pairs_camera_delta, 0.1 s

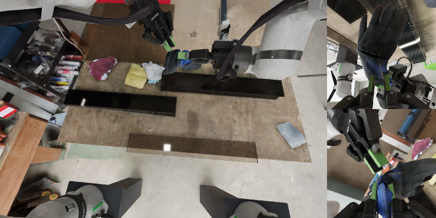R 66 -191 512, -98 -11 14, 15 -15 98, 21. L 22 -227 505, 55 63 55, 60 -75 26, 19. Camera 675, -4 -36 -93

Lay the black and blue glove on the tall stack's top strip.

R: position x=+1 y=-1 z=-2 rotation rx=+0.1 ry=-0.1 rz=+0.1 grip=-20 | L: position x=-5 y=-2 z=+2 rotation rx=+0.4 ry=-0.5 rz=-0.2 grip=+17
